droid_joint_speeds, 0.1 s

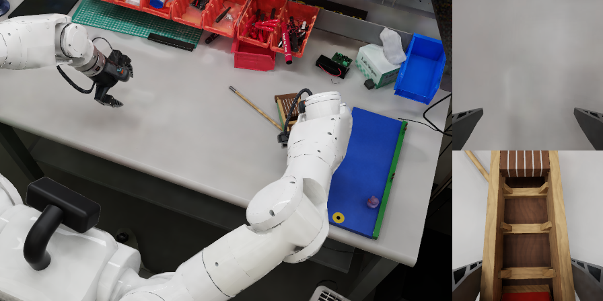R joints 37 -59 -65 -67 104 38 33, 594 -246 64, 31 22 -92, 60 -80 2, 66. L joints -61 -66 90 -97 -80 0 -34, 505 264 86, 33 -17 -93, -94 -17 -30, 81. Camera -101 -397 1181, 45 24 -86, 48 -88 0

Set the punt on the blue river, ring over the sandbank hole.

[0.01, 0.18, -0.01, 0.03, 0.28, 0.12, -0.32, 0.71, 0.00, 0.00, 0.00, 0.00, 0.00, 0.00, 0.00, 0.02]
